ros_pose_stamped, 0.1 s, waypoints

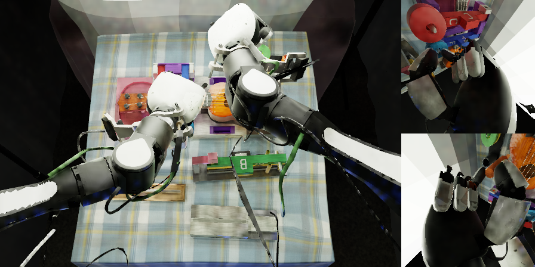R 566 -81 139, 7 -2 -100, -97 -25 -6, 18, tips 41 96 69, 45 57 80, 26 79 3, 39 82 -12, 57 74 -22. L 448 52 89, -9 -25 -96, 97 -26 -2, 8, tips 24 -90 78, 24 -59 81, 19 -76 14, 35 -76 4, 52 -75 -7. Camera 151 -9 869, 34 3 -94, 1 -100 -3
right_pose: {position: {x: 0.5664, y: -0.0811, z: 0.1387}, orientation: {x: -0.790, y: 0.612, z: -0.032, w: 0.014}}
right_gripper: {position: 0.0180}
right_thumb: {thumb_x: 0.0410, thumb_y: 0.0962, thumb_z: 0.0689}
right_index: {index_x: 0.0448, index_y: 0.0567, index_z: 0.0797}
right_middle: {middle_x: 0.0258, middle_y: 0.0793, middle_z: 0.0034}
right_ring: {ring_x: 0.0391, ring_y: 0.0819, ring_z: -0.0121}
right_little: {little_x: 0.0567, little_y: 0.0737, little_z: -0.0215}
left_pose: {position: {x: 0.4475, y: 0.0518, z: 0.0886}, orientation: {x: 0.785, y: 0.605, z: -0.114, w: 0.073}}
left_gripper: {position: 0.0080}
left_thumb: {thumb_x: 0.0245, thumb_y: -0.0902, thumb_z: 0.0776}
left_index: {index_x: 0.0240, index_y: -0.0590, index_z: 0.0808}
left_middle: {middle_x: 0.0187, middle_y: -0.0760, middle_z: 0.0142}
left_ring: {ring_x: 0.0351, ring_y: -0.0756, ring_z: 0.0037}
left_little: {little_x: 0.0518, little_y: -0.0748, little_z: -0.0070}

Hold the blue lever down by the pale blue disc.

right_pose: {position: {x: 0.5648, y: -0.0777, z: 0.1237}, orientation: {x: -0.793, y: 0.608, z: -0.028, w: 0.013}}
right_gripper: {position: 0.0000}
right_thumb: {thumb_x: 0.0410, thumb_y: 0.0963, thumb_z: 0.0689}
right_index: {index_x: 0.0448, index_y: 0.0566, index_z: 0.0798}
left_pose: {position: {x: 0.4501, y: 0.0537, z: 0.0815}, orientation: {x: 0.784, y: 0.607, z: -0.108, w: 0.072}}
left_gripper: {position: 0.0056}
left_thumb: {thumb_x: 0.0244, thumb_y: -0.0907, thumb_z: 0.0778}
left_index: {index_x: 0.0240, index_y: -0.0577, index_z: 0.0814}
